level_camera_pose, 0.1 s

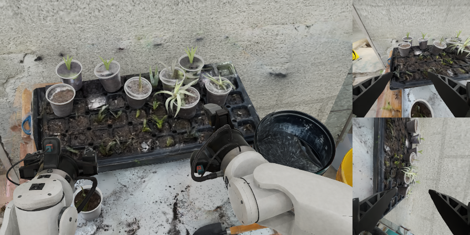R 83 717 562, -31 37 87, -13 -93 35, 78. L -223 767 518, -6 52 85, 100 0 7, 82. Camera 951, 1 78 63, 100 -2 0
R521679390469537587487407535078 L444692379494552585600500507082

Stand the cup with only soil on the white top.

R521679390469537587487407535077 L439695392492553584600500509082
